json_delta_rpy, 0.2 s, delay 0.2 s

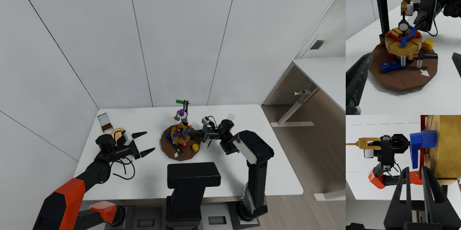R 337 -70 135, 8 100 0, -2 0 -100, 14. L 261 138 213, 44 -88 -16, -89 -45 1, 91. Camera -75 21 831, 62 0 -79, -3 -100 -2

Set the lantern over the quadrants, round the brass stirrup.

{"right": {"position": {"x": -0.2, "y": -5.3, "z": 1.4}, "rotation": {"roll": -0.1, "pitch": -0.3, "yaw": -0.3}, "grip": 0.16}, "left": {"grip": 1.00}}
